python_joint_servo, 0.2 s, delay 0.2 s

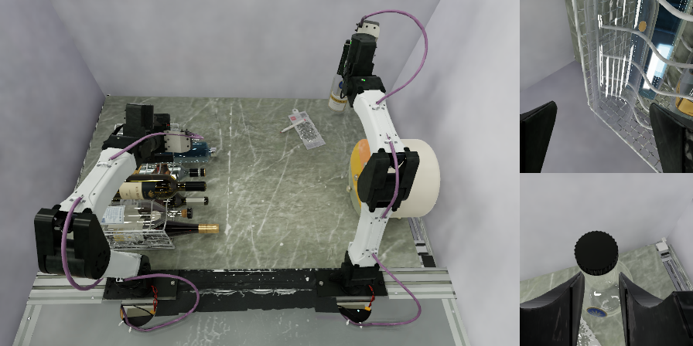R joints 3 116 115 -16 18 5, 597 -320 309, 93 -27 -26, -27 -96 1, 30. L joints -9 79 62 -27 -6 84, 394 304 193, 72 1 -70, -70 -3 -72, 87. Camera -189 1 931, 52 -4 -85, -1 -100 4
right.servo_j([0.057, 2.019, 2.003, -0.273, 0.321, 0.080])
right.gripper.move(0.030)
left.servo_j([-0.151, 1.385, 1.081, -0.473, -0.096, 1.458])
left.gripper.move(0.087)

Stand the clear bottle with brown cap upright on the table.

right.servo_j([0.075, 2.144, 2.078, -0.233, 0.563, 0.192])
right.gripper.move(0.000)
left.servo_j([-0.154, 1.383, 1.047, -0.481, -0.102, 1.462])
